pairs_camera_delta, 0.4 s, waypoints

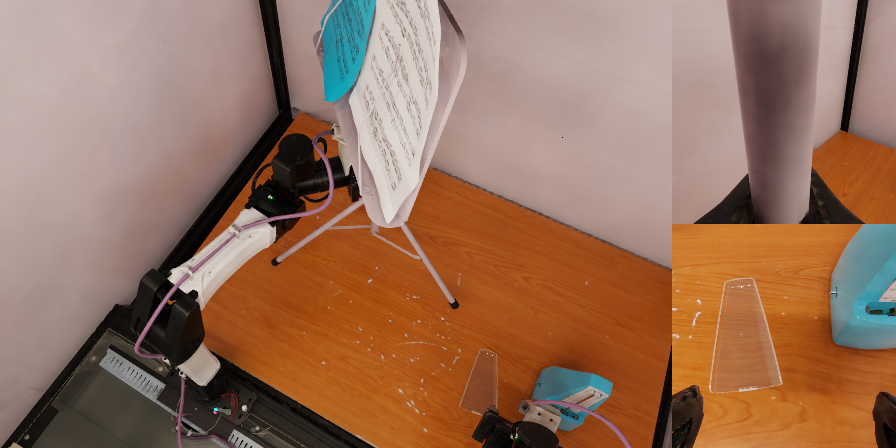R 335 377 848, 31 -17 94, 88 42 -22, 88. L 101 -113 817, 97 -22 10, 24 86 -44, 18. Camera 1056, 0 -46 -89

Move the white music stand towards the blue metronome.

R: position x=+0 y=+0 z=+0 rotation rx=-0.1 ry=+0.1 rz=+0.0 grip=+1 | L: position x=+70 y=+57 z=-20 rotation rx=-0.7 ry=-15.9 rz=-30.4 grip=-18
